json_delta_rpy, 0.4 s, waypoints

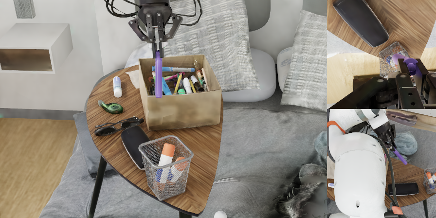R 687 95 242, 6 -43 -90, 97 -17 14, 13. Camera 656 -1123 820, 3 86 -52, 100 -4 -1

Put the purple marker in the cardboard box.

{"arm": {"position": {"x": -10.3, "y": 130.1, "z": -51.7}, "rotation": {"roll": -10.7, "pitch": -7.5, "yaw": 0.3}, "grip": 0.00}}
